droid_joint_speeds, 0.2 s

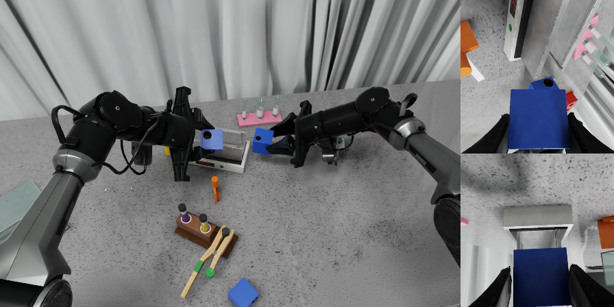R joints 0 113 -90 56 58 87, 454 -109 90, 28 71 -65, -93 36 -1, 40. L joints -19 108 -102 -38 60 -83, 424 40 155, 32 -60 -74, 88 -10 46, 40. Camera 8 50 657, 60 -8 -80, -14 -99 0

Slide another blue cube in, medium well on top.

[0.05, 0.06, 0.02, 0.05, -0.08, -0.05, 1.00, 0.00, 0.00, 0.00, 0.00, 0.00, 0.00, 1.00]
